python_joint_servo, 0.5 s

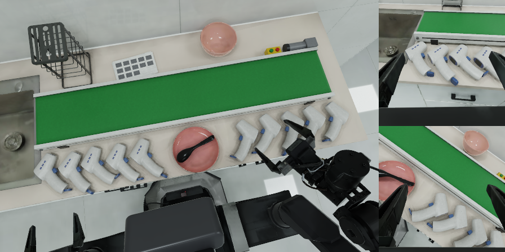R joints 11 42 -36 10 9 -24, 213 -270 286, 82 35 -44, 49 -83 25, 94. L joints 0 0 -2 3 2 -1, 126 341 201, 98 6 -19, 6 -100 0, 106. Camera 148 -30 855, 24 -6 -97, -22 -97 0
right.servo_j([0.200, 0.740, -0.626, 0.181, 0.161, -0.424])
right.gripper.move(0.094)
left.servo_j([0.004, 0.004, -0.036, 0.054, 0.041, -0.023])
left.gripper.move(0.106)

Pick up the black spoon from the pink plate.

right.servo_j([0.362, 1.219, -1.051, 0.563, 0.079, -0.736])
right.gripper.move(0.081)
left.servo_j([0.008, 0.004, -0.036, 0.054, 0.037, -0.023])
